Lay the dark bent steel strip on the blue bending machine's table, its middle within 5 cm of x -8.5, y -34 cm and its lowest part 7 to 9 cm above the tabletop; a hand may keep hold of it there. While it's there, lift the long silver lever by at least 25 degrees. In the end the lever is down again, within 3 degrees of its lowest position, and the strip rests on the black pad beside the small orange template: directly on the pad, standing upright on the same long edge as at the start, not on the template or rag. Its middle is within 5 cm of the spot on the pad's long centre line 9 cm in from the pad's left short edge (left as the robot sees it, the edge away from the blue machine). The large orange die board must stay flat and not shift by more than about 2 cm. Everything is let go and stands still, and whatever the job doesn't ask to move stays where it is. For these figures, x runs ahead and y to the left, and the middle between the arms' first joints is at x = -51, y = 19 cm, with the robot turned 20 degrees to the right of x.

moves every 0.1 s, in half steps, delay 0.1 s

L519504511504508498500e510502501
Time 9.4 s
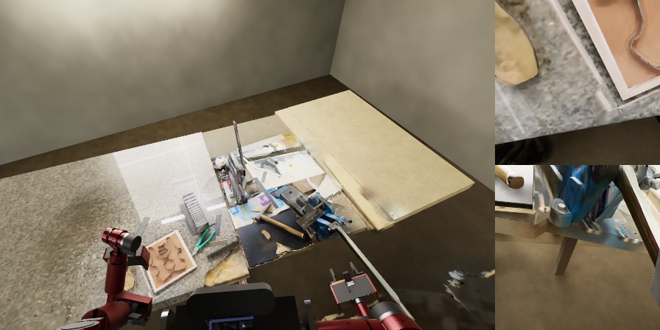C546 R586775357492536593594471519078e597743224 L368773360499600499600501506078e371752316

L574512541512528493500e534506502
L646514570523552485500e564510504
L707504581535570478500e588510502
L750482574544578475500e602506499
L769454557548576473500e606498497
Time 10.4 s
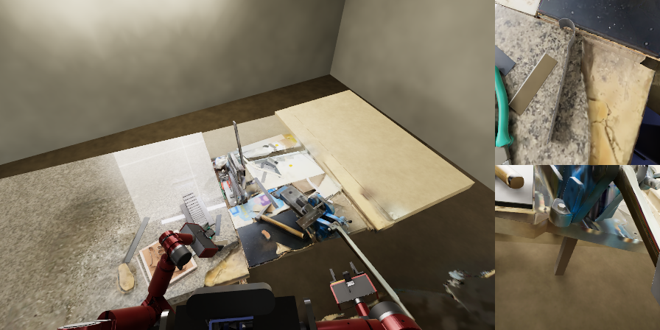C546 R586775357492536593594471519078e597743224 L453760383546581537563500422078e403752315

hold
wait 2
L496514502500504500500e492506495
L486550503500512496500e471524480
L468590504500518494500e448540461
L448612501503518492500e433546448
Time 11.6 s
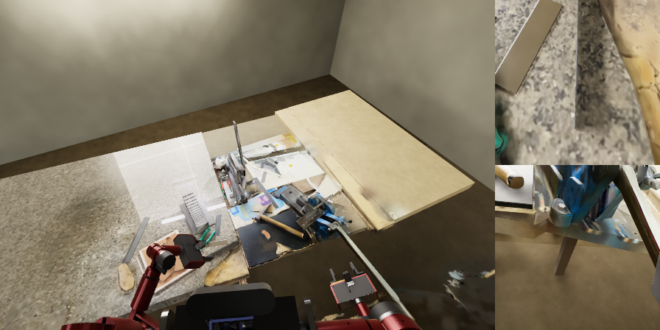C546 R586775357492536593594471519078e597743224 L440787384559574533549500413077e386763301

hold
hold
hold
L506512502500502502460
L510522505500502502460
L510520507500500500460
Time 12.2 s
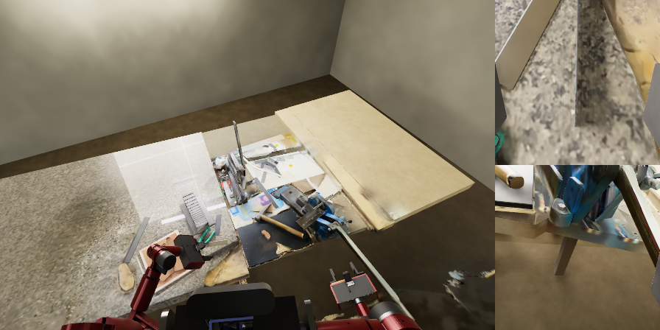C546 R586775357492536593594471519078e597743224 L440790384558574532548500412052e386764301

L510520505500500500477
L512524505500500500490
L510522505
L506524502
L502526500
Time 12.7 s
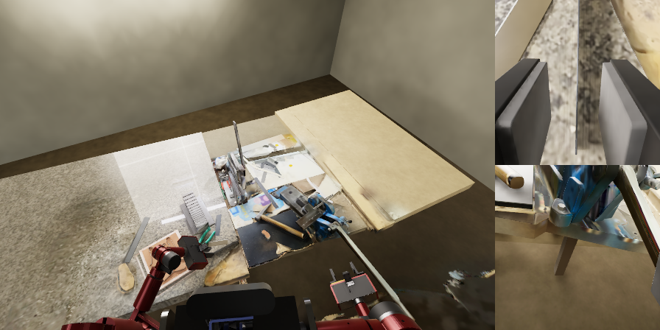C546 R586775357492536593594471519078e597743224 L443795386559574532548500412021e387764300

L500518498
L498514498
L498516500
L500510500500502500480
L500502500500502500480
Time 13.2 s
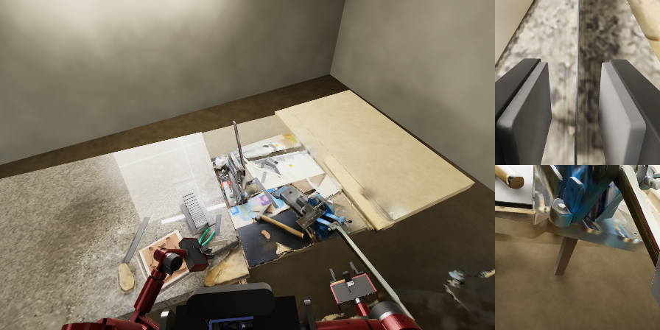C546 R586775357492536593594471519078e597743224 L443800386559574532548500412013e387764299

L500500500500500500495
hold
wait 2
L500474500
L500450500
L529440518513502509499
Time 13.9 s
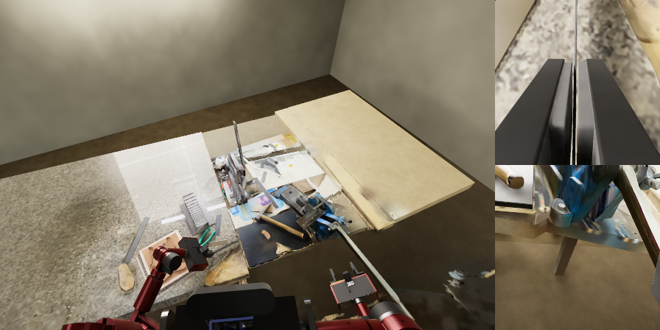C546 R586775357492536593594471519078e597743224 L443797385559575531548499412002e387764300

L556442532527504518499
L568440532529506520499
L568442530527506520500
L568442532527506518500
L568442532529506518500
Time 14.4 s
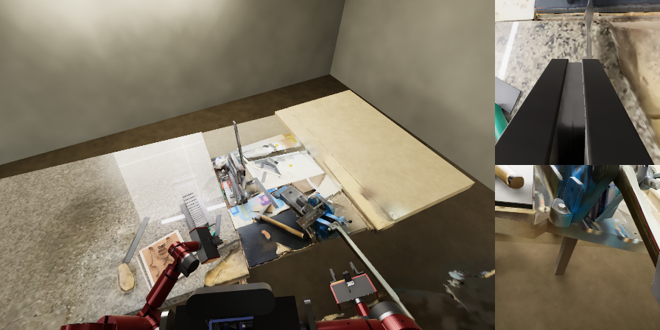C546 R586775357492536593594471519078e597743224 L457782394547575547542527414000e397760307

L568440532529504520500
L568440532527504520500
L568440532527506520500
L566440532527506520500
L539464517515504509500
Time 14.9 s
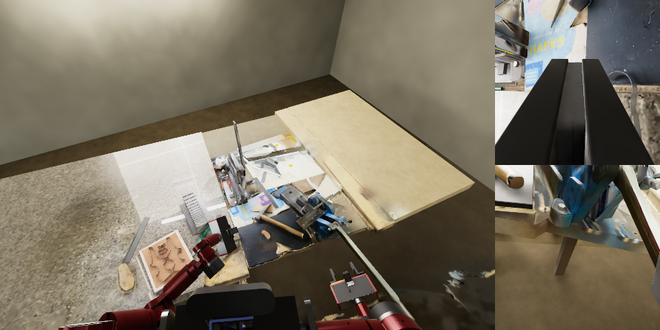C546 R586775357492536593594471519078e597743224 L474767403536568564531556423000e407752314

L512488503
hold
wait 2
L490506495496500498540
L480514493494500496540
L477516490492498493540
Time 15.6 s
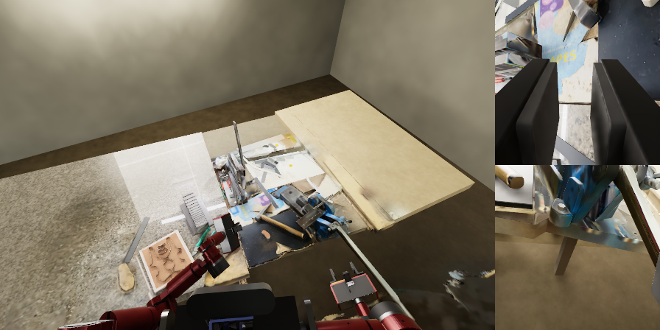C546 R586775357492536593594471519078e597743224 L476764403536567565529558424024e409751315

L477516490490498493526
L479514491492500493510
L477514490493500492500
L483512491494500494500
L482512493494498496500
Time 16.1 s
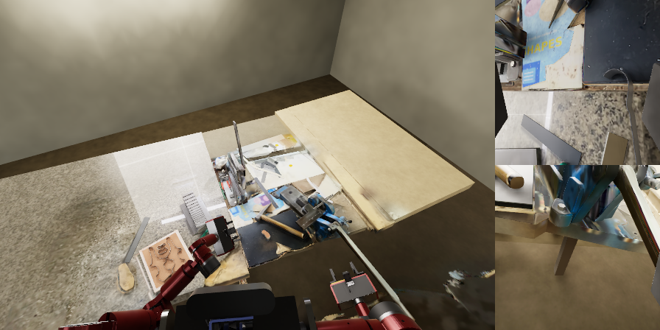C546 R586775357492536593594471519078e597743224 L470768400541569560534550420060e405754313

L479514491492498493500
L477516490490500493500
L477516490490500493500
L477514490492500493500
L477516488492500493500
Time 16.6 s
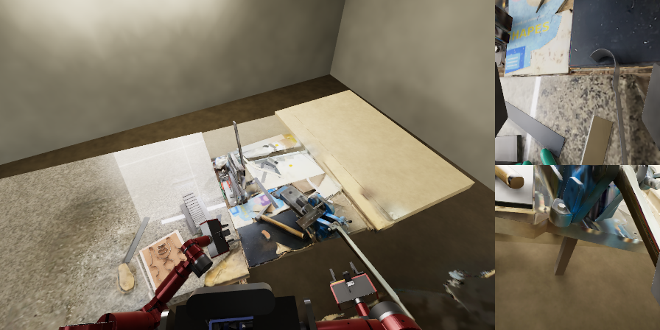C546 R586775357492536593594471519078e597743224 L464772398545571555537541417060e401757311

L482512493494498496500
L482512493494498494500
L481512491493500492500
L477514490490500493500
L477514490492498493500
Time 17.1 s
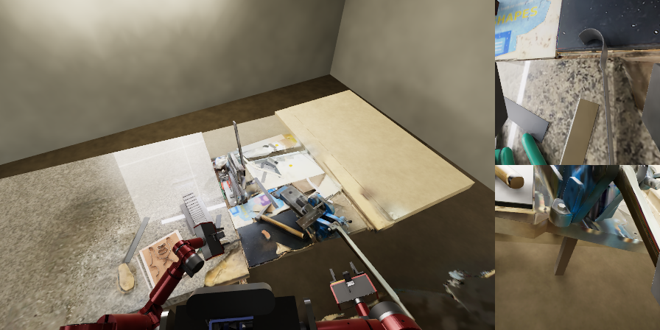C546 R586775357492536593594471519078e597743224 L460775396549571550539534414060e398759308

L477514490492498493500
L477516488490500493500
L482512493494500496500
L482512493494500496500
L479514491492500493500
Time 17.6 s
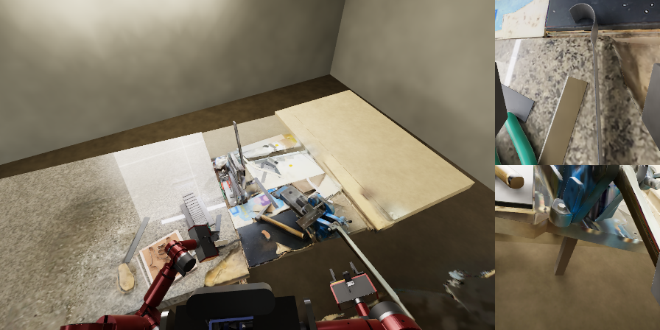C546 R586775357492536593594471519078e597743224 L455778393552572546542525413060e394760306

L476514492492498493500
L477514490492498493500
L479514491492500493500
L480512493492500493500
L480510493494500496500
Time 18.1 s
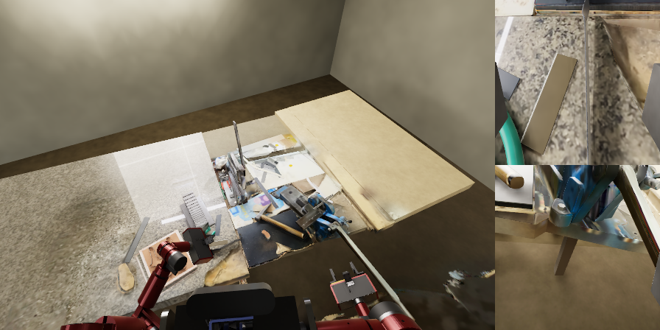C546 R586775357492536593594471519078e597743224 L449782390557571541543516411060e390762304

L488506495
L490506495496498498500
L488508495494498496500
L486508495496500496500
L488508495496500496500
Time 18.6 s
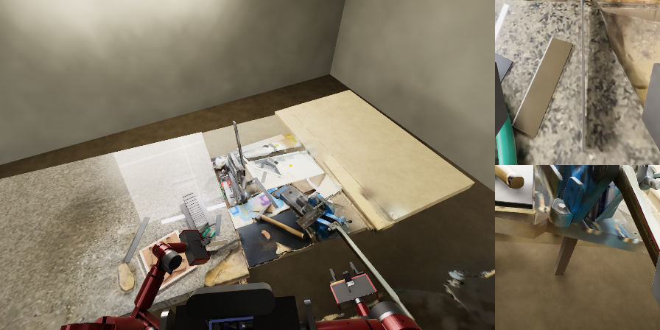C546 R586775357492536593594471519078e597743224 L446784389559571538544511411060e388762303

L488508495
L490506495496500498500
L492506495
L492504497498500498500
L492504497
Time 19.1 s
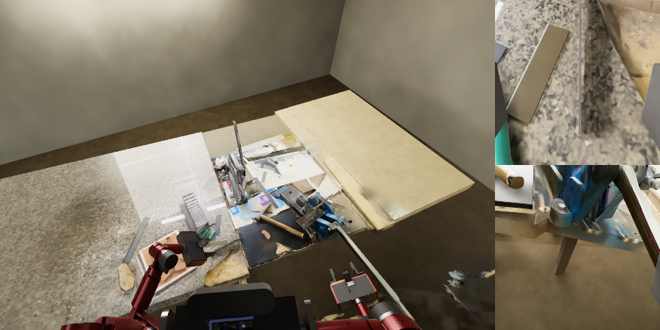C546 R586775357492536593594471519078e597743224 L443786388561571536545507411060e386763302

L492504497498500498500
L494504498
L494504498498500498500
L496504498
L496502500
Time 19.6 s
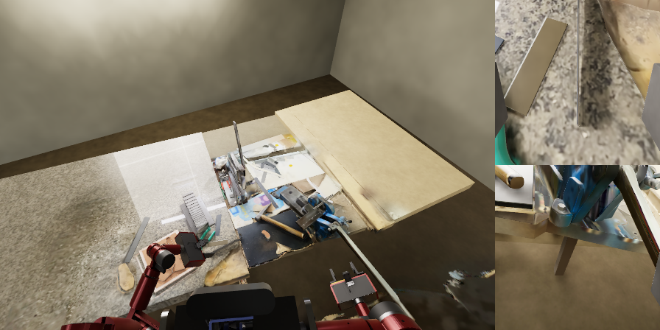C546 R586775357492536593594471519078e597743224 L442787387563570535545504411060e384763302

L496502498498500500500
L496502498
L496502500498500498500
L496502500
L494502500
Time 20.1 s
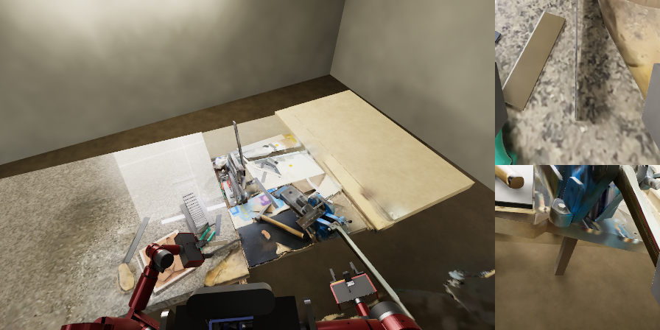C546 R586775357492536593594471519078e597743224 L441787387563570533545502411060e384763302

L494502498498498498500
L496502498
L496502498
L496502498
hold
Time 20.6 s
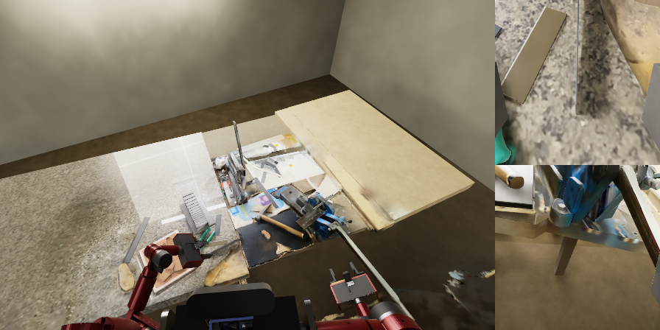C546 R586775357492536593594471519078e597743224 L440788386564570533546501411060e383763301

hold
hold
hold
L508510505498500500460
L515518509498500498460
L517518509500502498476
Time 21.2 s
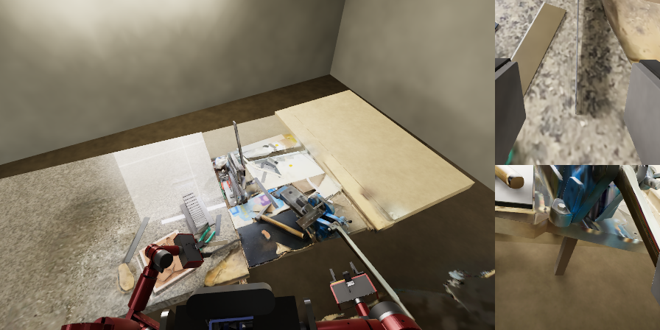C546 R586775357492536593594471519078e597743224 L441789387564570533546500411034e384763301

L512512505500502500495
L512512505
L517516509
L519520509498500500500
L514512507
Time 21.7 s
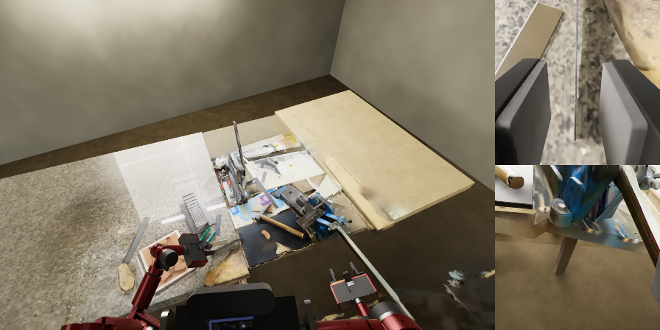C546 R586775357492536593594471519078e597743224 L445794389564570532545500411021e385763302

L504516502
L500524500
L500518498
L500514498
L500516500
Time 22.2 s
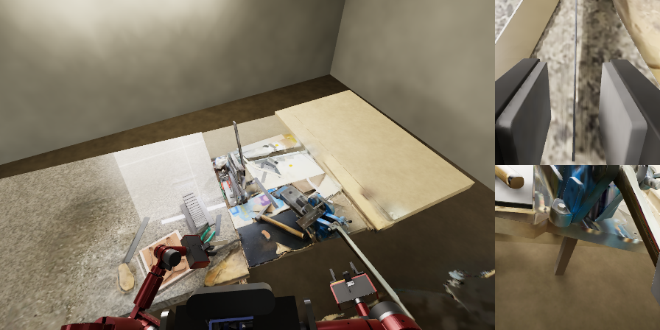C546 R586775357492536593594471519078e597743224 L446798389564570532545499411021e386763302

L500510500500500500479
L500502500500500500479
L500500500500500500495
hold
hold
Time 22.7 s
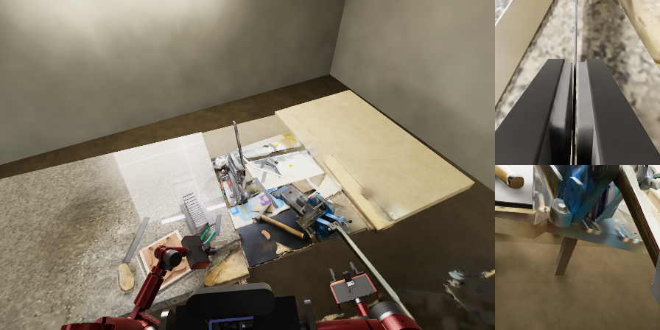C546 R586775357492536593594471519078e597743224 L446800389564570532545499411002e387763302

hold
L500474500
L500450500
L525442516513500509499
L550442527525502520499
L565440524527504522499
L564440526527502520499
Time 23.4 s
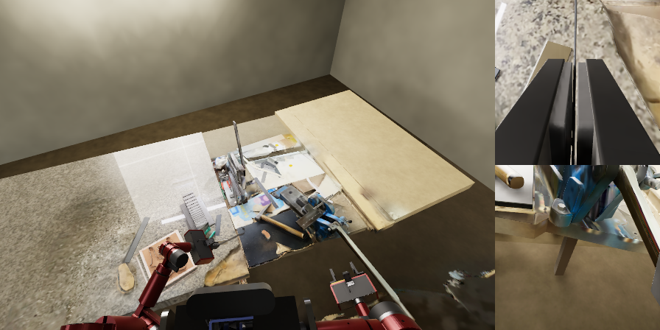C546 R586775357492536593594471519078e597743224 L452788393557572540544514411002e391761305

L564442526527502520499
L562442526525504522499
L562440526527504522499
L562440526527502522499
L562442526527502522499
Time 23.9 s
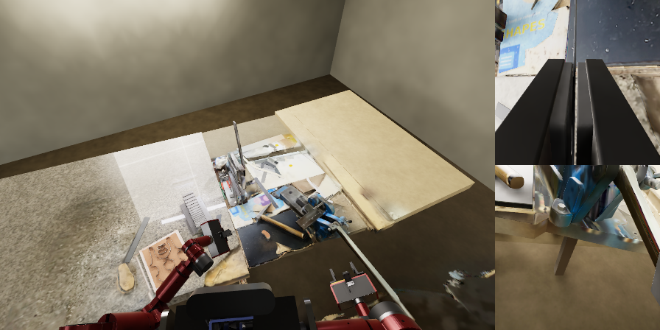C546 R586775357492536593594471519078e597743224 L468773400543571556536544418002e403756311

L564440528527504522499
L537464514515502511499
L512486503
hold
hold
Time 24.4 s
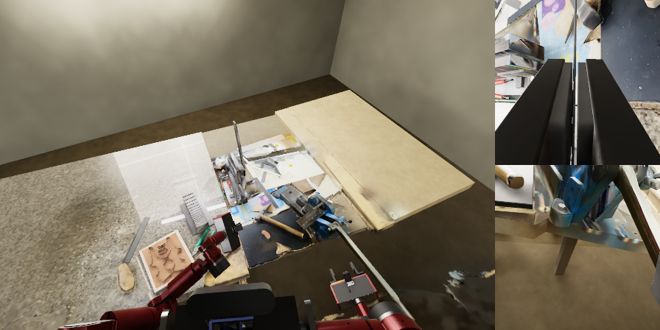C546 R586775357492536593594471519078e598745227 L477764404536566566529559425002e410750315

hold
R482476533497510512493
R464454568493520522493
R453436583496520524489e512594627
R452432585498520526491e487590647
R452432585498520524489
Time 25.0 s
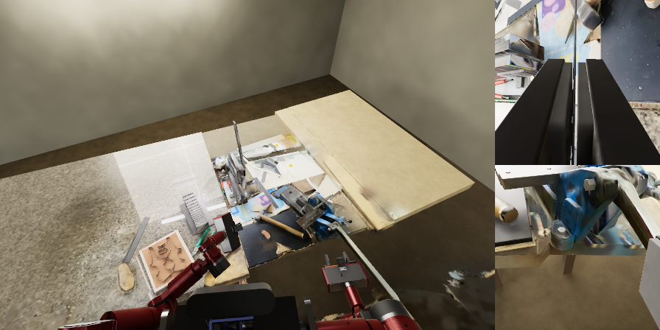C546 R580767370500542591599487506066e597757244 L477764404536566566529559425002e410750315

R450432587498522526491
R450432585498522528488
R450432585496522528490e411508669
R450432585496522526489e417486661
R454428585498522524491
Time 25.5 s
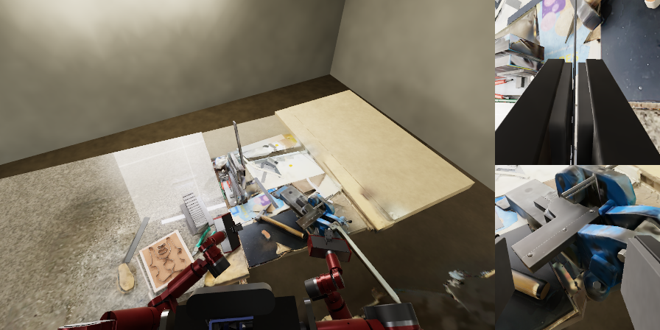C546 R568751394510549586598511482045e575767286 L477764404536566566529559425002e410750315

R471458548499512516500
R487480515
hold
hold
hold
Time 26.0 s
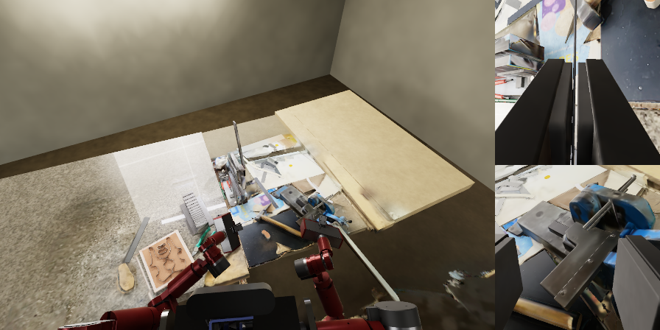C546 R564745400511550586596518477042e566764300 L477764404536566566529559425002e410750315

R496500502e500500500
R486500505500498504500e500498504
R469498508499498510500e497496510
R453498511499498512500e495494518
R439496514499496514500e495492522
R427496515499496518500e494488528
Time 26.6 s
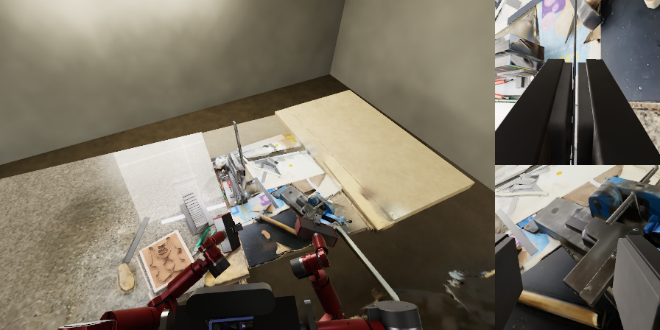C546 R556745402506552585594525478042e566762303 L477764404536566566529559425002e410750315

R419496515497496520500e492486532
R413496512495496522500e490482535
R407496510495496522500e490480537
R405498506493498522500e489476539
R408502504489500521500e487474541
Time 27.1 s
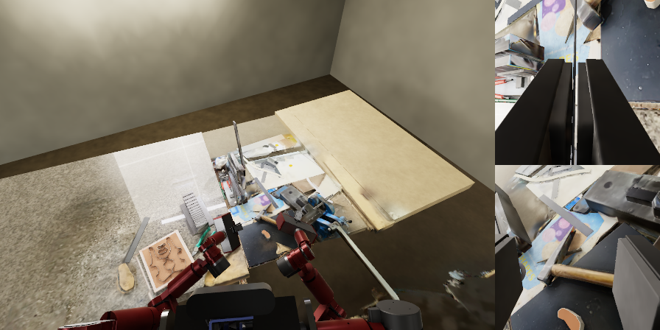C546 R532745404492556583588543479042e563758312 L477764404536566566529559425002e410750315

R412502502489502519500e485470543
R418504499489506517500e487468543
R424508495487508517500e487466541
R432510496485512515500e485464541
R444512496485516513500e485460539
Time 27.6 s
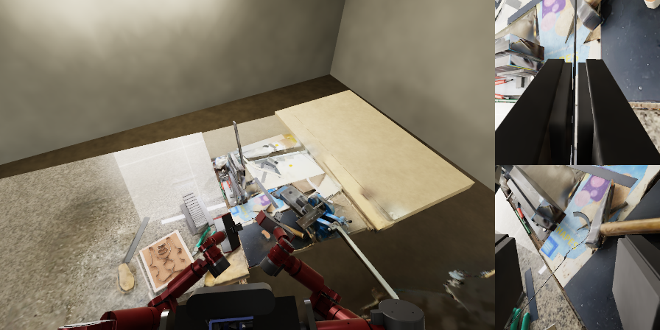C546 R510748404486564575577555468042e560750322 L477764404536566566529559425002e410750315

R454510499487518511500e486460537
R466512500489520509500e488460535
R476510500492524507500e488460531
R486510503492526505500e486460529
R492506505494528506500e486460527
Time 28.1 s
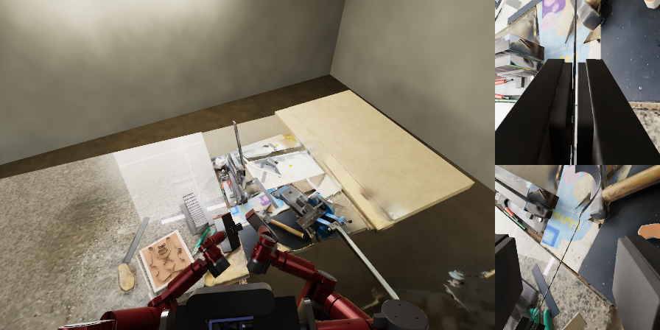C546 R500753403494572569562557446042e556740332 L477764404536566566529559425002e410750315

R499504508496528506500e488462523
R505502510498528506500e491464519
R511500511500528504500e491468517
R513498509500526502500e491470515
R513496509500524504500e493472514
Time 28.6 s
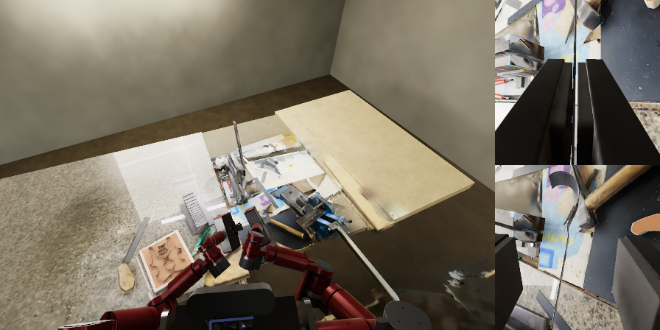C546 R501755405508575566542557430042e553730337 L477764404536566566529559425002e410750315

R511494509502520504500e493478510
R512496507502516502500e495482508
R508496505502512502500e496488506
R506496504502508500500e498492502
Re498496502
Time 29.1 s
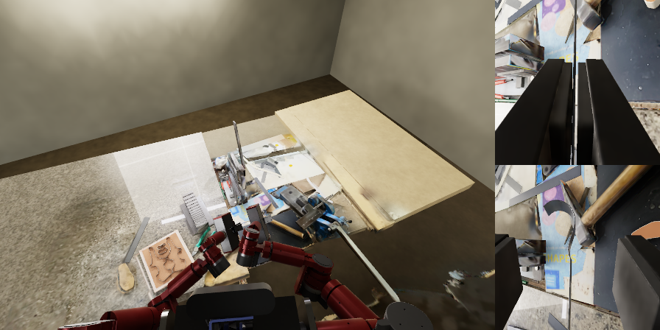C546 R504754406516574565529559425042e552725339 L477764404536566566529559425002e410750315

hold
hold
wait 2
R492508503498498504500e502504500
R475530514495492510500e504508498
R460550524493486516500e508514497
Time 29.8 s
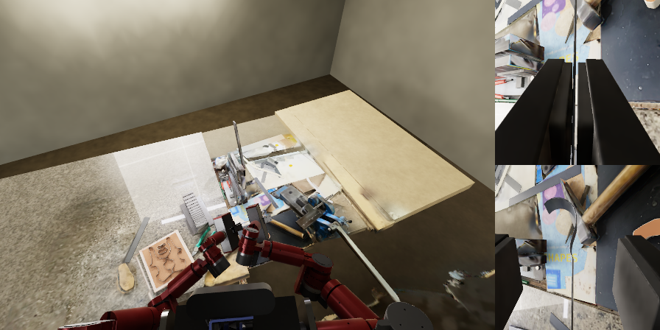C546 R502755408514575564528559425042e552725339 L477764404536566566529559425002e410750315

R458558525493484518500e510516497
R465554522493486518500e508516495
R481536513495492510500e504510496
R494516504e500502498
hold
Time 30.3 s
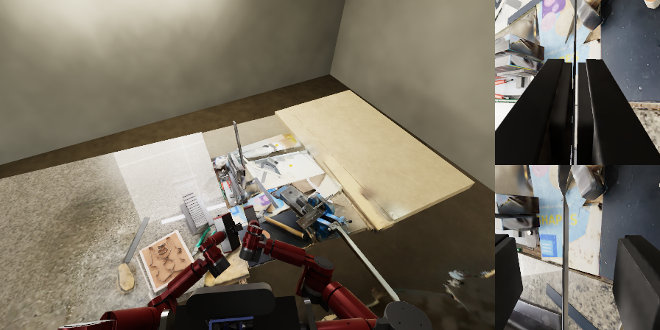C546 R493767412497579561529559425042e554728339 L477764404536566566529559425002e410750315

hold
hold
hold
R500500500500500500460
R500500500500500500460
R500500500500500500476
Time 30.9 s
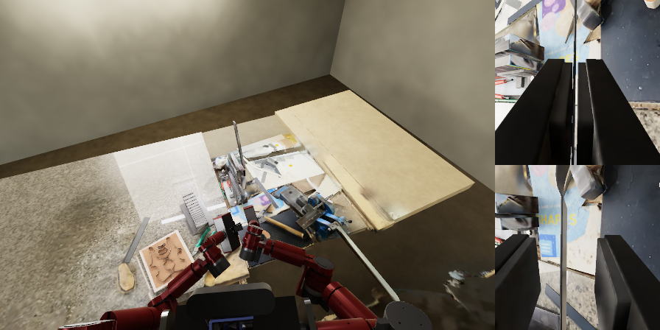C546 R494767412497579561529559425015e554728338 L477764404536566566529559425002e410750315

hold
hold
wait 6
L500500500500500500519
L500500500500500500519
L500500500500500500508
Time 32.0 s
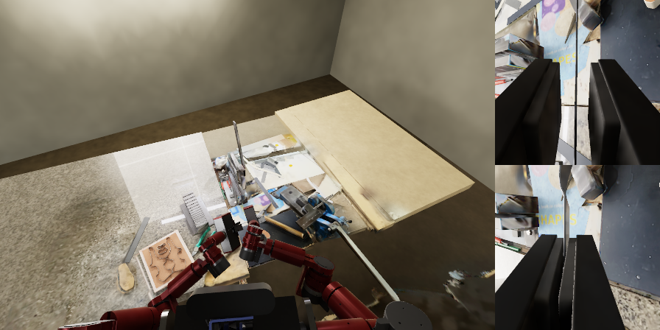C546 R494767413496579561529559425002e554728338 L477764404536566566529559425016e410750315

hold
hold
hold
L487478477500500500510
L475454454500500500510
L459438451500500500513
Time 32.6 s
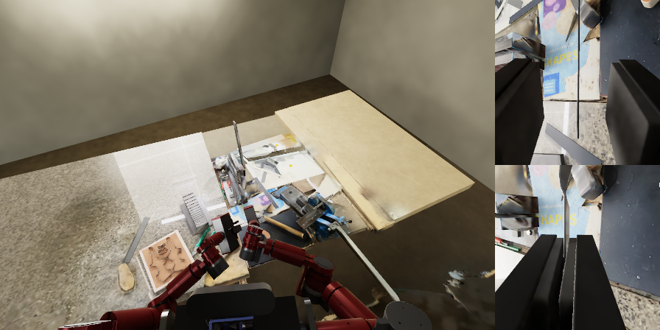C546 R494767413497579561529559425002e554728338 L475760401536566566529559425029e410751315

L445426454500500500510
L441422458500500500512
L441420458502502500509
L467452476
L494488498
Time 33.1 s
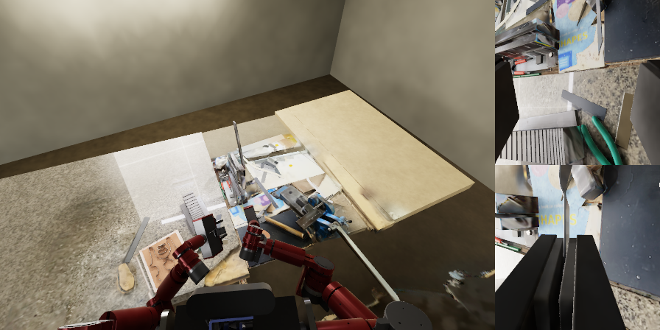C546 R494767413497579561529559425002e554728339 L461742389535567566528559425050e409750316

L500500500
hold
R504500502e500500500
R515500509498500496499e504500502
R533502518497498490499e506498504
R548500525497494486499e512500507
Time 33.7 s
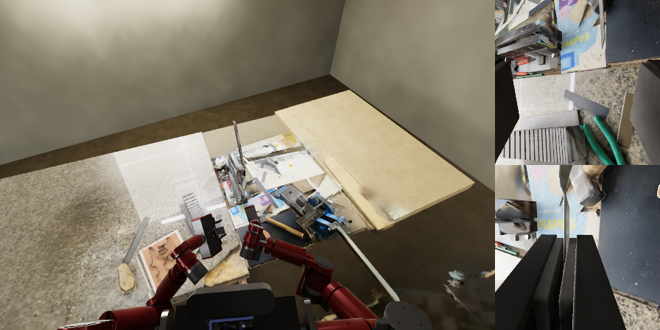C546 R496767414498580560531558425002e554729339 L461741389536566566528560425050e409750316

R564502530493494484499e517502509
R576506533491492481499e517502509
R586506532489490479499e521502509
R592512528485490477499e521500511
R597514524485488477499e521500511
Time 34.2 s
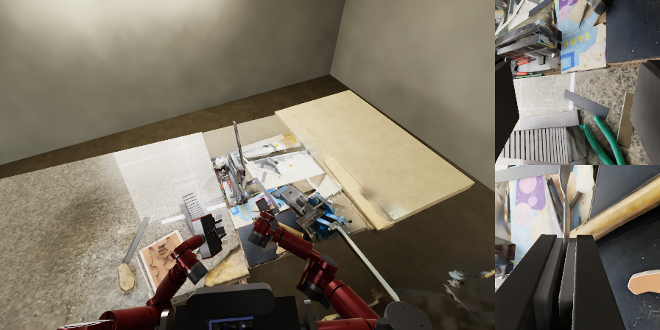C546 R515769421508584554548544424002e559729341 L461741389536566566528560425050e409750316

R597514520483486479499e523502510
R597520514479486481499e523500510
R594520508479486483499e521500509
R586518502479486485499e521500509
R578520497479486487499e519500509
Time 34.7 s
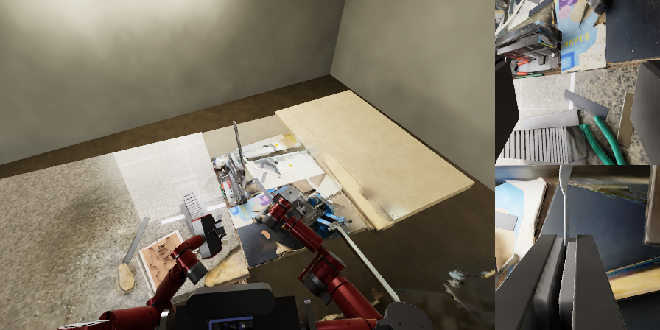C546 R541774425519590540565519427002e564729343 L461741389536566566528560425050e409750316

R570518497481486489499e518500507
R559516494482486493499e516500505
R547514493484488495499e514500505
R532510494488492495499e510500503
R518504497494496498499e506500502
